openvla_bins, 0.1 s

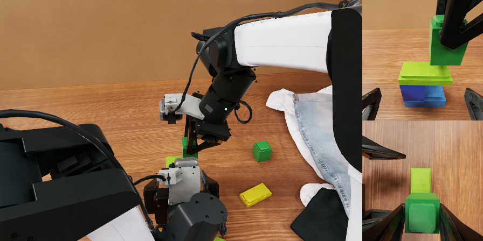R 19 47 585, -41 68 60, -6 -68 73, 31. L -2 119 594, -6 -51 86, 100 -5 4, 93. Camera 543, -3 -75 -66

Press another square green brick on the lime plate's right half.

128 128 128 128 128 128 53 128 128 128 128 128 128 253
